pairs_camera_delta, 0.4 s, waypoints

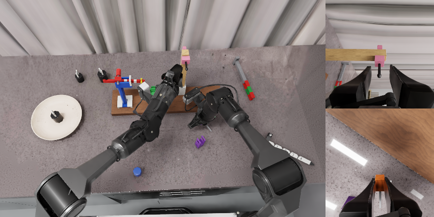R 151 40 882, -7 31 95, 80 -56 24, 14. L 52 -114 729, 46 -79 40, -1 -46 -89, 32. Camera 852, 0 -45 -89

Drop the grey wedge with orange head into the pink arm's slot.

R: position x=+6 y=-4 z=-8 rotation rx=+3.9 ry=+1.9 rz=+0.1 grip=-14 | L: position x=-18 y=-2 z=+0 rotation rx=+0.0 ry=-1.5 rz=+1.1 grip=+40
